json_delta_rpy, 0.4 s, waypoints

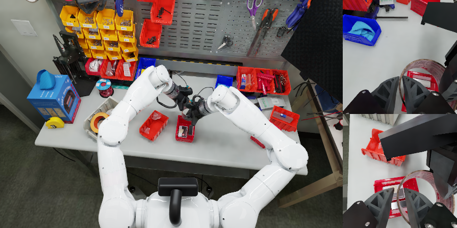R 484 -60 177, 24 47 -85, 94 -32 8, 15. L 556 -82 177, 9 -58 -81, -100 -5 -8, 5. Camera -100 27 1089, 55 -1 -84, 0 -100 1

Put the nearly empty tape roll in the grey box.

{"right": {"position": {"x": -3.8, "y": -8.1, "z": 20.8}, "rotation": {"roll": -0.2, "pitch": 0.4, "yaw": -0.6}, "grip": 0.20}, "left": {"position": {"x": 1.5, "y": 1.2, "z": 0.4}, "rotation": {"roll": -0.3, "pitch": 0.5, "yaw": 0.7}, "grip": 0.00}}
